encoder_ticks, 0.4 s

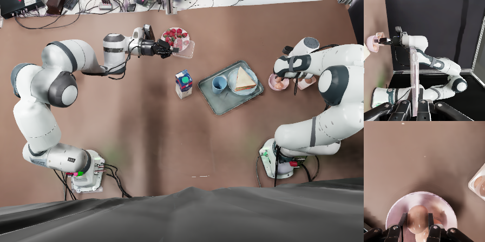R joints -14 5 3 -151 -1 157 13, 422 -603 63, -1 0 -100, -42 -91 0, 34. L joints -18 27 -11 -110 -99 98 47, 470 -2 333, -24 -96 10, 3 9 100, 9. Camera -143 3 1304, 26 -1 -97, -6 -100 -1
1891,2108,2078,330,2040,3830,2196,34,1845,2358,1923,798,916,3162,2587,9

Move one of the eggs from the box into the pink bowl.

1890,2137,2077,331,2035,3858,2199,5,1845,2358,1923,798,916,3162,2587,0
